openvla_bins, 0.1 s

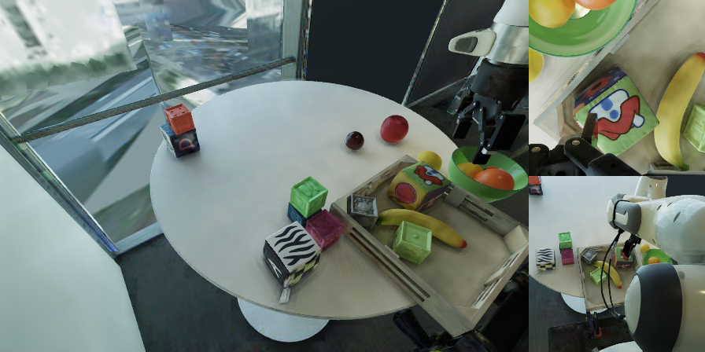R 396 -50 496, 7 78 62, -19 62 -76, 88. Camera 505, -1 -69 -72

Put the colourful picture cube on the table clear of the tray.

125 130 133 129 117 120 255
